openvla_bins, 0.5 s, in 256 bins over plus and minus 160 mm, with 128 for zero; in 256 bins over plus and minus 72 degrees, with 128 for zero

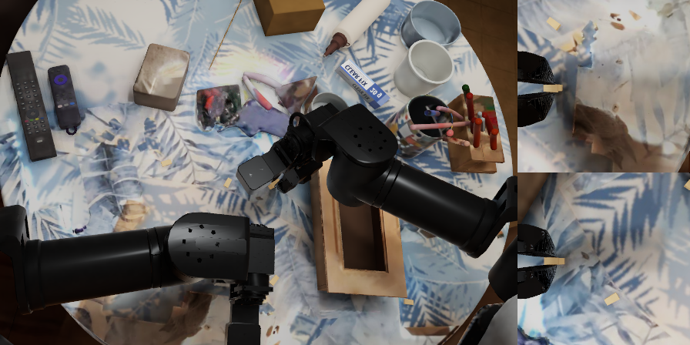R 36 19 922, -21 33 92, -55 -82 16, 8. L -58 197 835, -22 33 92, -98 -11 -19, 8. Camera 873, 21 -33 -92

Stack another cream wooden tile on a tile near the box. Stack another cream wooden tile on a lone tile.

125 130 131 128 128 128 0 128 130 132 128 128 128 0
